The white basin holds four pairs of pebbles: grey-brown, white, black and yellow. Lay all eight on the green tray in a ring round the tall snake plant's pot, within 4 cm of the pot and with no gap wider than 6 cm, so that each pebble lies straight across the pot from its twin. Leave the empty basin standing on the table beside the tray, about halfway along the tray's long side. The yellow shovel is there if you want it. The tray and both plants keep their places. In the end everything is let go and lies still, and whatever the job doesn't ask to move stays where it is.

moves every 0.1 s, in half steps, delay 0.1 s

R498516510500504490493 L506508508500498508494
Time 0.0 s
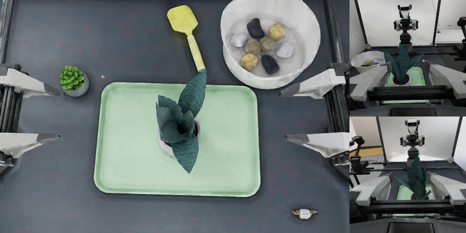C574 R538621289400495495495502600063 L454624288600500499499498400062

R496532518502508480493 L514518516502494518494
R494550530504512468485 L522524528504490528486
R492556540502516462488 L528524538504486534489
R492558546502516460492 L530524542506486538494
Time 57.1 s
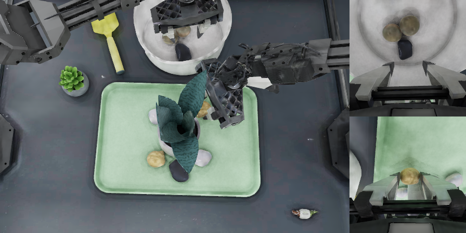C574 R514693312469594488536500407038 L504681352505599489598497520055

R494512490 L494600490496502506500
R496504492 L492588490496502506500
R496500492 L492564490496502506500
R498500492 L492544488496502506500
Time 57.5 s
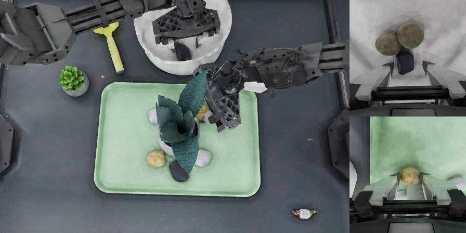C574 R513695312469594488536500407038 L504693352505599489598498520055

R498500492 L492534488496502506500
R498500492 L492532488496502506500
R500500494 L492530490496502506500
L492530490496502506500
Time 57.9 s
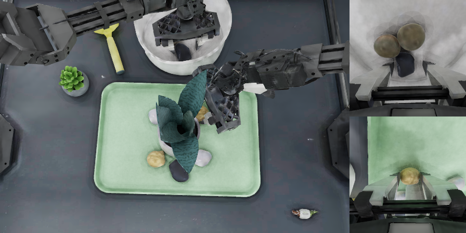C574 R513695311469594488537500407038 L504694352504599489598498519055

R500500500500500500514 L494524492498502504466
R498498500500500500513 L496514494498502502466
R500500500500500500510 L496512496498500502478
L496508496498500502485
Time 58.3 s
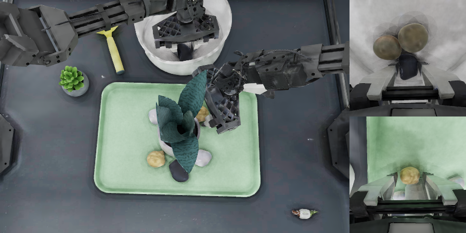C574 R513695311469594488537500407049 L504696351503599488598499519036

L496508496498500502485
L496508498498500502485
R510476508 L494480500
R520452514 L494454502
R526440522 L496428500
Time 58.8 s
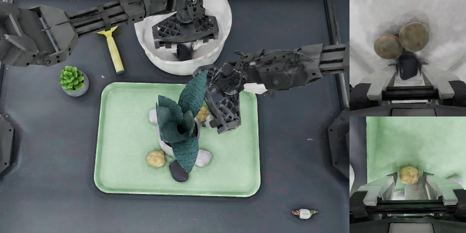C574 R513694311469594488537500407049 L503696350501599487598501519036

R530444526502504500500 L500404502
R538458526502506498500 L500390498504500490490
R542464524504506496500 L498386492506498488490
R548474524504508494505 L494396476504498486490
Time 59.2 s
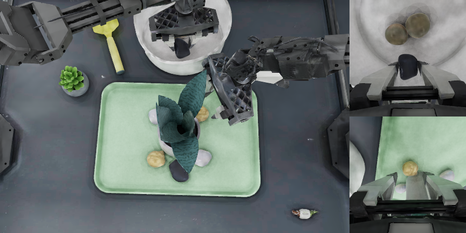C574 R519685313470595488537500407050 L502684349501599486598502518036

R550478524504510494505 L490408462502496486490
R550482524504510492500 L489424446500498488490
R550484526506510492500 L489434434500498490490
R548480530506512490500 L489456424496498496490
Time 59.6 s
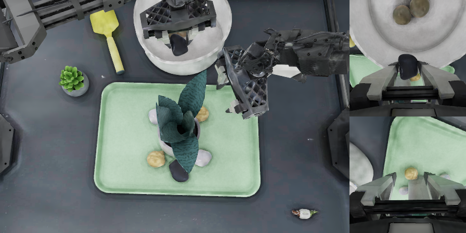C574 R527682316474596492533501405054 L500672343507599487598496519036

R544478532506512488500 L491472420492500500490
R542478534504512486500 L493496422488502508490
R542476534502512486500 L491512426484502516490
R538476534502510488500 L495528440486504518490
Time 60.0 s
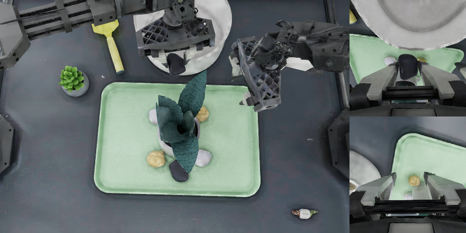C574 R534679320481598495527501404054 L498669329504598482598499518036

R530478532502508492500 L498544456486504518490
R524482526502508494500 L502546472490502514490
R514486518502506498500 L504526486494500508490
R512486516 L508520494
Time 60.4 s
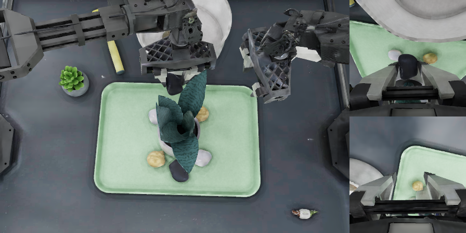C574 R540677324487599496523499403054 L497676321494597475598510514036

R512488516502504500500 L510520498498498502490
R512488516 L510524498
R512492514502502498500 L510520498498498502490
R512494512 L510516498
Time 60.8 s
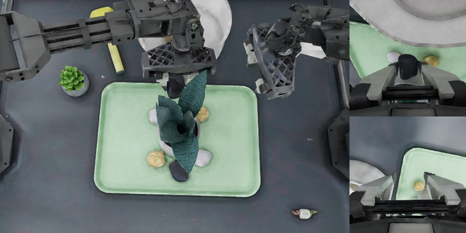C574 R541675326487599497522500402054 L498680320492596473598513514036

R510494514502504498500 L510514498
R510494512 L508516498498498502490
R510492512500502498500 L508514498
R510494510 L506510500
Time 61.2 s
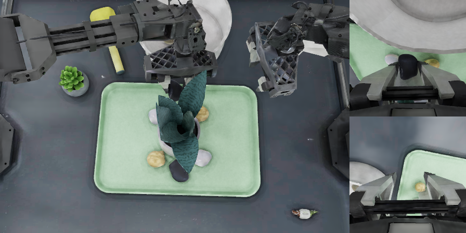C574 R543675326488599497521500402054 L498683320490596473598514514036

R506496508 L508502500
R500494510 L506500500
R500496508 L506498500
R500496508 L506498500
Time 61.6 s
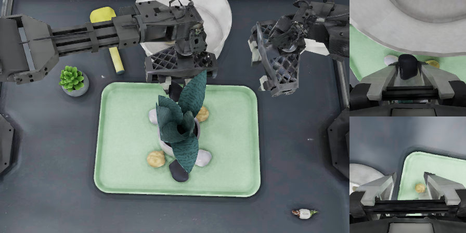C574 R544675327489599497521499402054 L498684320490596472598514514036

R500496508 L506498500
R500494508
R500496504
hold
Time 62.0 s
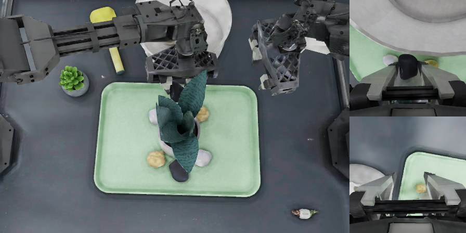C574 R544674327489599497520500402054 L499684320491596472598514515036

hold
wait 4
L502520494
L506540486
L504554476
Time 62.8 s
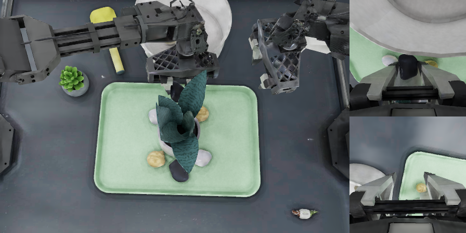C574 R544674328489599497520500402054 L500685320491596472598513515036

L498560468
L494548474
L494534482
L494518490
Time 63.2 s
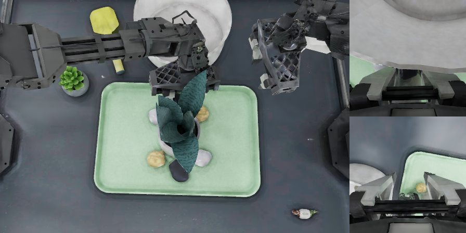C574 R544674328489599498520500402054 L501693316492596473598513515036

L492512496
L492508498
L492508496
L494508496500502502514
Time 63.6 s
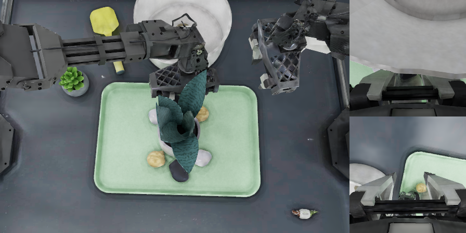C574 R544674328489599498520500402054 L501694315492596473598513515036

L492508498500502502513
L494506498500502502510
L496504498
hold
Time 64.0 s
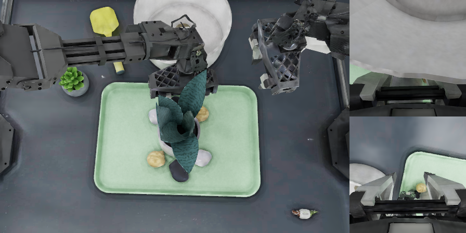C574 R544674328489599498520500402054 L500694315491596472598514515048

hold
L500474512
L502452524
R482496518 L496430530504490498500
R464492536 L488418534508476494500
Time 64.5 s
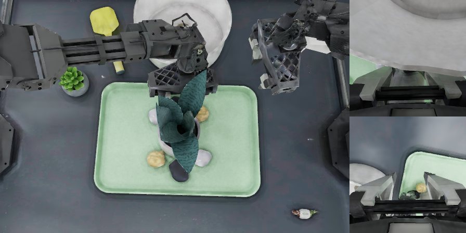C574 R543674328489599498520500402054 L499692315488595472598516514048

R452490546 L478416532512464492507
R452490548 L468426524514458494507
R450488548 L464440518514456496500
R450488550 L462448516514454496500
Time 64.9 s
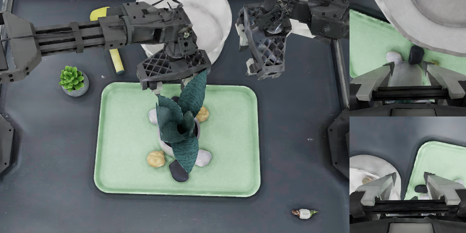C574 R536671335488599498520500402054 L495681319495597476593513535054

R450492550 L464454516514454498500
R450492550 L464456520516454498500
R448496550 L466460524514454500500
R448498550 L468462526514454502500
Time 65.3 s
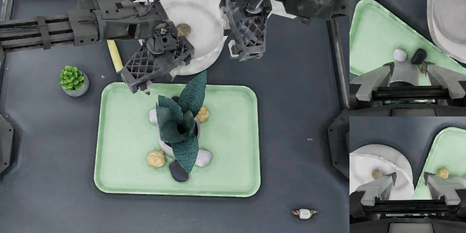C574 R527669344489599498520500402054 L489674320500599484579509560054

R448500550 L474468532514454502500
R450504550 L476472536512454502500
R450506550 L480476538510454502500
R448508550 L482480542510454502500
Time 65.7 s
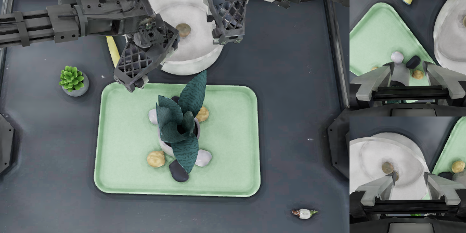C574 R518670353489599497520500402054 L485670325501600492559506581054

R452506548 L480482538508458502500
R458506540 L480484532508462502500
R466502532 L484486526506468502500
R478500520 L490490518504480500500
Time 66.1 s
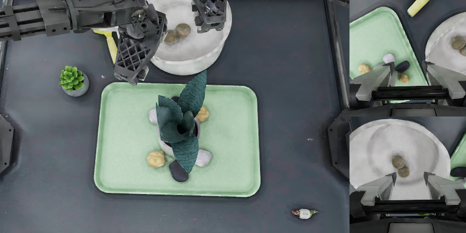C574 R510672361489599497520499402054 L482668330501600497537502593054

R482496516 L488490516504484500500
R482498516 L488488516502484500500
R484496518 L486486516502484500500
R486496516 L486488516502486500500
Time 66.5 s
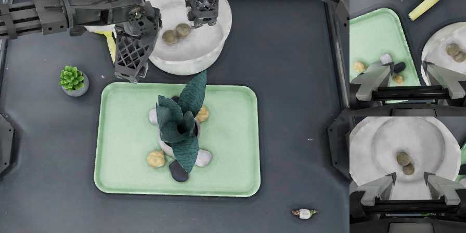C574 R506672364489599497520499402054 L481667331500600499528501596054

R486494516 L488488514504486500500
R486494514 L488490514504488502500
R486494514 L490488514502488500500
R490494510 L490490512502490500500
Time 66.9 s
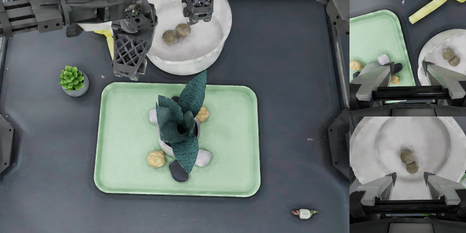C574 R504673366489599497520499402054 L479666332500600500521500598054

R494492508 L492490512502492500500
R496492504 L494492510
R500494502 L494494508
R500494502 L496494508
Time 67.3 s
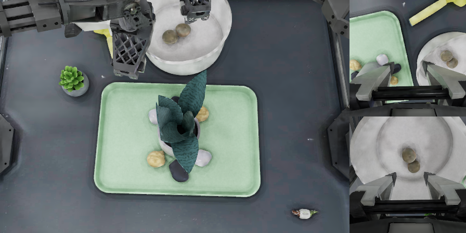C574 R503673367489599497520499402054 L478666333499600500518500598054

R498492502 L496494508
R500494502 L498494506
R498494500 L498498504
R500494502
R500494502
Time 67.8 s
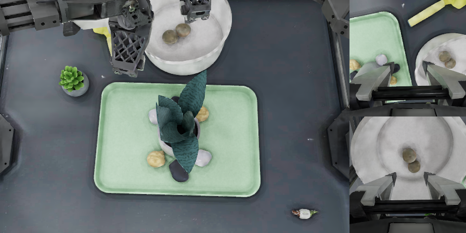C574 R503673367489599497520499402054 L478665334499600501517499599054

R498494500
R500496500
R498496500
R500496500
R500496500
hold
R500526500
R504556500
R502580498
R502594496
R502602494
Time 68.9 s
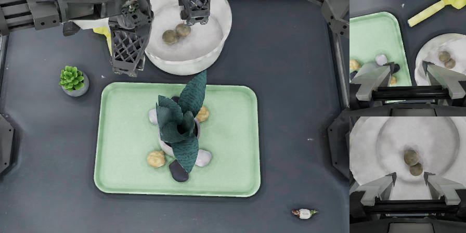C574 R503679368487599499520502402054 L478665334499600501517499599054

R502608492
R502586490
R504566490
R506544490
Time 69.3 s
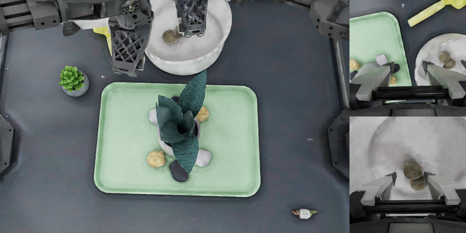C574 R502691368487599499520502402054 L478665334499600501517499599054

R506532490
R506526490
R506524490
R506524490
R506524490
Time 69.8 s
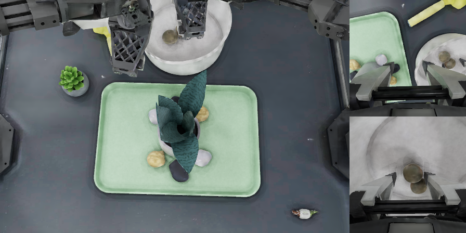C574 R502693368487599499520501402054 L478665334499600501517499599054

R506518494498502496466
R502510496498502498466
R502506496500500500479
R500504496500500500483
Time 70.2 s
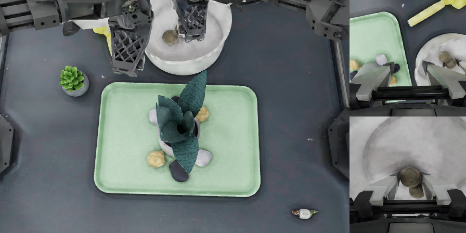C574 R503695367488599498520500402038 L478665334500600501517499599054

R500504498500500500483
R500504496500500498483
R502476498
R506450496
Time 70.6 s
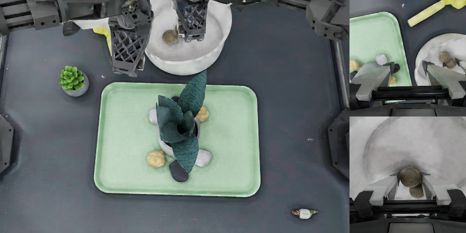C574 R503695367488599498520500402038 L478665334500600501517499599054

R506424494 L506502508
R502400492502500506490 L514502518
R502392482502502510490 L516508524
R506396470502502512490 L516514528
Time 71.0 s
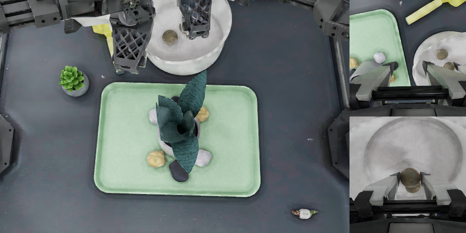C574 R505688365491599496520498402038 L480664336501600501516498599054

R512412452500500512490 L516516528
R515422442500500512490 L518516526
R519436434500500510490 L518516526
R521444430500500512490 L516518528
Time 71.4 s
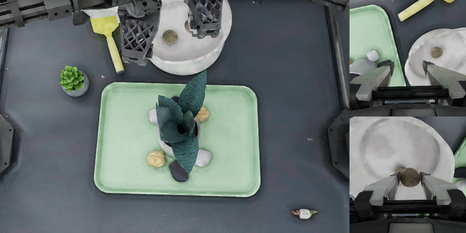C574 R509676357486599495520498402038 L483665340501600501516498599054

R521454426498500512490 L516518528
R523460428498502512490 L516516528
R525470426498502512490 L518516528
R525478424498500510490 L516518528
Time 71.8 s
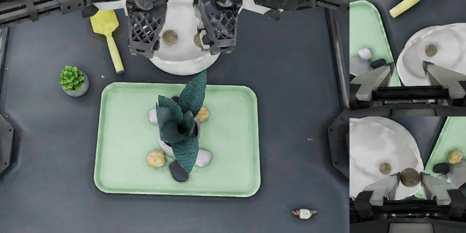C574 R514670344481598493520497402038 L486666345501600501516499599054

R525490424500500510490 L516516526
R523498424500500508490 L516516526
R521506424500500508490 L516516528
R519512424500500506490 L516516528
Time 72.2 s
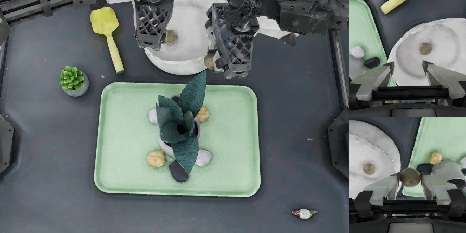C574 R519670331477597493521498402038 L489667349500600501516499599054

R517520426 L516516528
R513524426 L516516528
R509528428502502502490 L516516526
R509530428 L518516526
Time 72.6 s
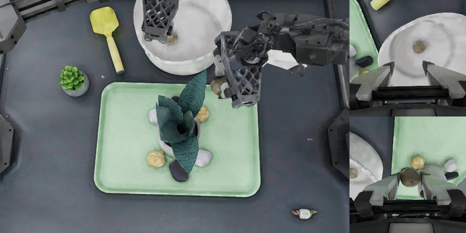C574 R522674318476597493520498402038 L492669354500600501516499599054

R505528432 L516518526
R503524442502500500490 L512516522
R502520454 L510512518
R500512472 L506508512
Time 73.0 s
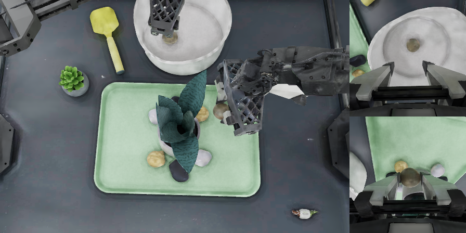C574 R523679306476597494520499402038 L495670358500600501516499599054

R500510478 L506510510
R500510480 L506508510
R500510478 L504508508
R500510480 L504508508
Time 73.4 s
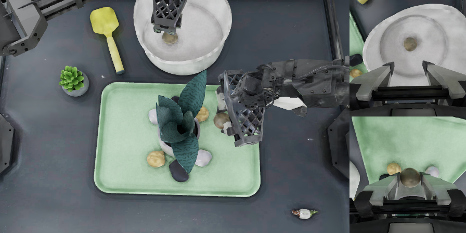C574 R524682302475597495520500402038 L496671360500600501516499599054

R500508484 L504508508
R500508484 L502508508
R500510484 L502508508
R500510484 L502508508
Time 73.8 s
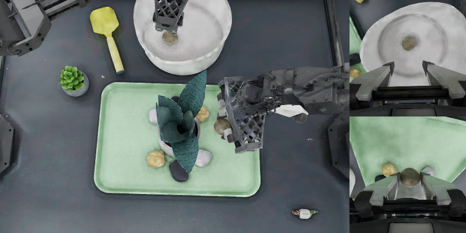C574 R524683299475597495520500402038 L497671361500600501516499599054

R500508490 L502508506
R500506496 L500508502
R500506498 L500508502
R498504498 L498506502
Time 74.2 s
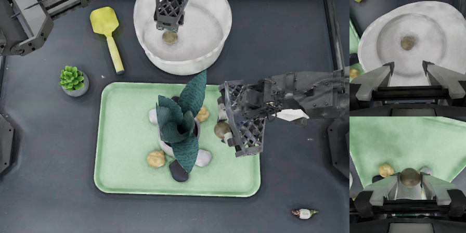C574 R524683298475597495520500402038 L497671361500600501516499599054

R498504498 L500506502
L500504500
L500504500
hold
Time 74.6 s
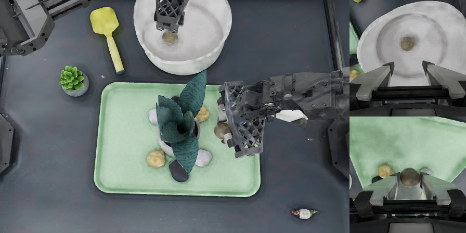C574 R524684297476597495520500402038 L497672361500600501517499599054

hold
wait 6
R492520500502500500490 L492530500
R484540496 L484558502
R478550496 L484578500
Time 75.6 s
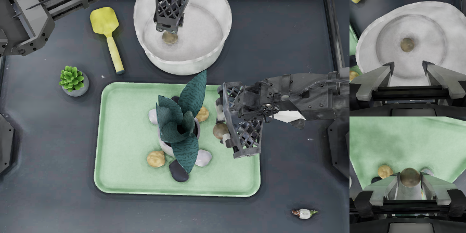C574 R523686297476597495519500402038 L497675362499600501517500599054

R476552496 L488576500
R480540498 L494578498
R486526500 L496586496
R494512500 L494574494
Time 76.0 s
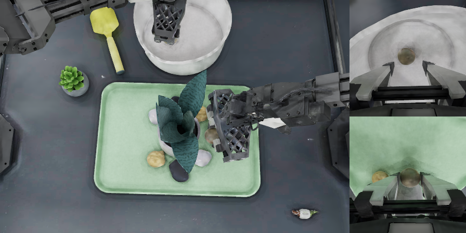C574 R520694297476597495520500402038 L496688362501600501516499599054

R498504498 L494556494
L494532494
L494520496
L494512496
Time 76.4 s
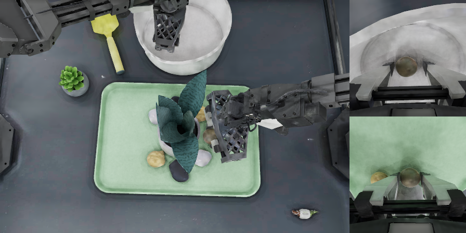C574 R519695297476597496520500402038 L496695362501600501516499599054

L494510496
L494508496
L494508496
R502500500500500502514 L496506496498500502466
R502500502502500500513 L498504498498500502466
